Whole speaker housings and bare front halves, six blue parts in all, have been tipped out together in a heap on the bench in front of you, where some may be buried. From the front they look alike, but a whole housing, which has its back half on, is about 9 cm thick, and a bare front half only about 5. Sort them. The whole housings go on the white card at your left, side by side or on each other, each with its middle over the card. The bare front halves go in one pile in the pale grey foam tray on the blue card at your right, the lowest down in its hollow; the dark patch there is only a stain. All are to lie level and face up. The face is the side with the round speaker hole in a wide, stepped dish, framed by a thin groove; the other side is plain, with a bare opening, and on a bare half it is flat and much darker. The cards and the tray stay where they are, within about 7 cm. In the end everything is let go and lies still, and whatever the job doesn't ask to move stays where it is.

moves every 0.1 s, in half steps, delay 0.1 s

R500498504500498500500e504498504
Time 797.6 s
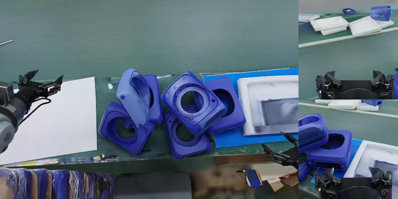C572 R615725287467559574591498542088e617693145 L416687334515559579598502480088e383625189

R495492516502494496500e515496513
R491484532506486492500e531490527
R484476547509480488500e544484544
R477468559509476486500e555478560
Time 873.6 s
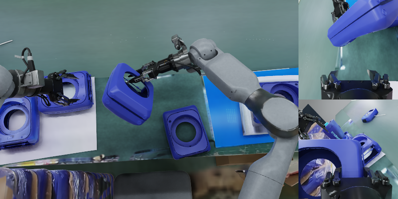C572 R479716341407531479504564576049e596664284 L439699323549583527515522404074e389618215

R493472480473514525490e531516485 L542462458511502474500
R491470482473514525490e527514485 L544460458511504476500
R493474482475514523490 L542462458511504476500
R493474482475514525490 L542460458511504474500
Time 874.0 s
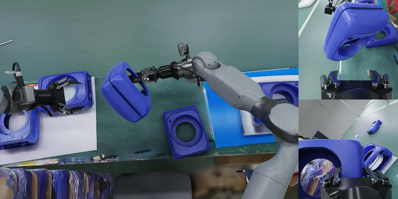C572 R478709338402511486500578563049e602668281 L447691315563571532517527405074e381627203

R493472480473514527490 L542460458509504474500
R493472482473514525490 L542460458511502474500e474564453
R493472482475514525490e519510487 L542462462511502476500
R493472482477512523490e514504491 L538468464509504480500
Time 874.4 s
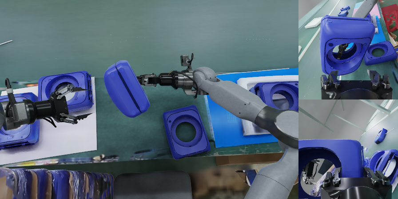C572 R477704335400491497491588547049e608673277 L455683307575556535521531407074e375639193

R495484484483506513490 L525478475507502486500
R496486490485506513490 L519482481505502488500
R498484494487508513490 L519482481505502488500
R496486490487508511490 L519484483504502490500
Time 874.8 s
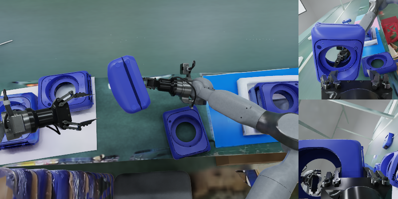C572 R476700333402480505483591537049e610675276 L460679302581547536522532408074e373647188

R498486492490506510490 L515488487504502492500
R498490494492504508490e500496500 L510490490504500494500
R498492498494504506490e498492502 L510492490502500494500
R496492496496502506490 L508494490
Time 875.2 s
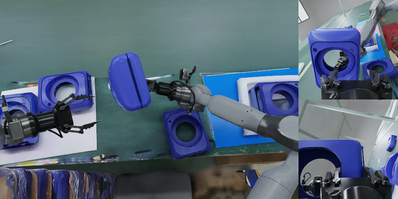C572 R476698332404475511480593531049e612676275 L462677299583541537524534409074e373649185

R496492494496500506490 L508494492502500496500
R498494496496502506490 L508492494
R498492496496502506490 L508496492500502496500
R498492496 L506494494
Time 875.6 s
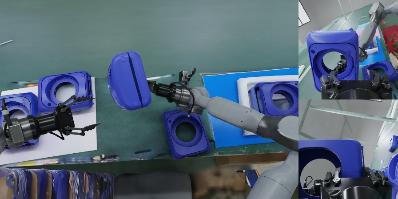C572 R475698331405472513477593529049e612676275 L464675298584539537524534409074e373648183

R500494500 L504498496
R502496502 L502498496
R502496502
R502496502
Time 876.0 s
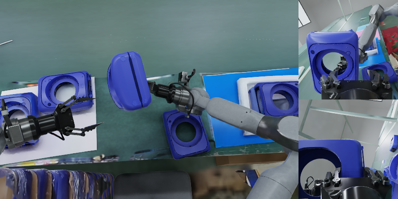C572 R475697331405472513476593528049e612676275 L464675298585538537524534409074e373648183

R502496502
hold
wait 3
L526514511
L551526522
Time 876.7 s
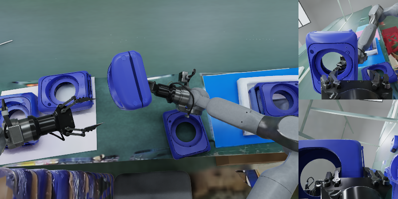C572 R475697331405471513476593528049e612676275 L465675298585538537524534409074e373649184

L557528519500504496500
L557524521
L557526525
L555528518
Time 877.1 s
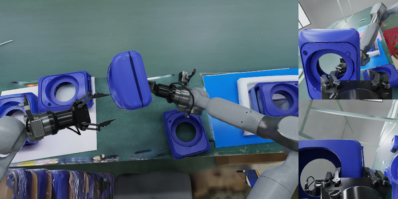C572 R475697331405471513476593528049e612676275 L476680303586536537524534409074e370656194

L534524509
L526520507
L526514511
L526516509
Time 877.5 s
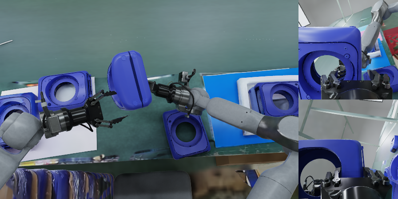C572 R475697331405471513476593528049e612676275 L483683305586537536524534409074e373644200

L522512509
L518510507
L514508507
L514508507
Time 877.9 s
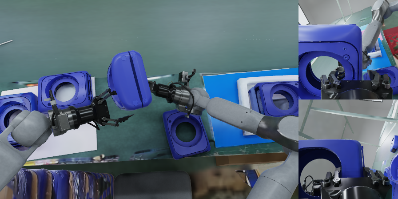C572 R475697331405471513476593528049e612676275 L487685307586537536524534409074e375639205

L514506507
L512506505
L510506504
L506504502500500500460
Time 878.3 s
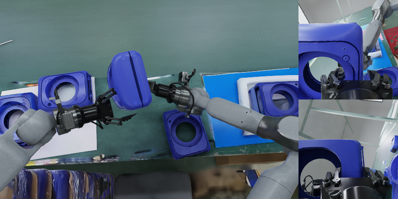C572 R475697331405471513476593528049e612676275 L490687308586537536524534409074e376637207

L502500502500500500460
L500500502500500500460
L500500502500500500460
L498500502500498500467
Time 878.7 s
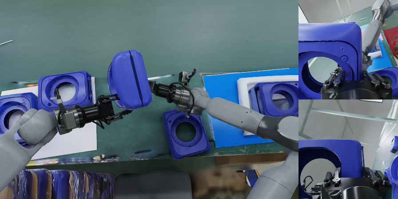C572 R475697332405471514476593528049e612676275 L490687308586537536523534409034e377636208

L498500502500498502467
L500500500500500502468
hold
hold
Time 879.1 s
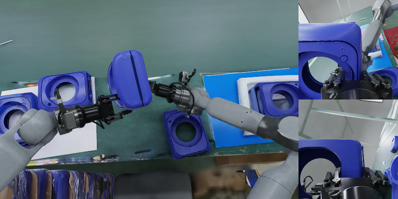C572 R475696331405471514476593528049e612676275 L490687308586537536524534409034e377636208

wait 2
R498500498500500500526
R498500498500500500526
R498500500500500500522
R500504502500502500507 L500494502
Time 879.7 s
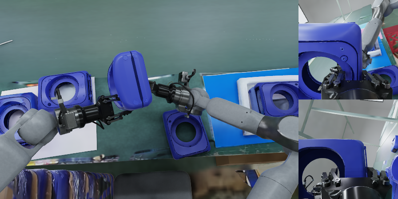C572 R475696331405471513475593528070e612676275 L490688308585539536523533409034e377636208

R500504502 L500494502
L500496502
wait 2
R522508499
R542514494
